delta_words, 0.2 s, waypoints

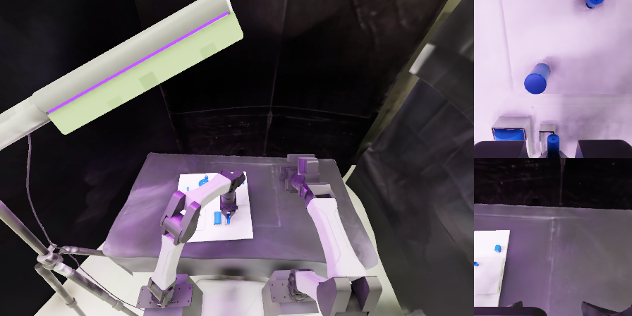R 231 657 445, -2 66 75, 100 1 2, 74. L -33 842 390, -3 100 1, 100 3 6, 11. Camera 882, 1 74 68, 100 -1 0

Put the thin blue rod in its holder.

R right 0 L left 6 up 8 near 1 tipaway 1 tipright 1 close 7
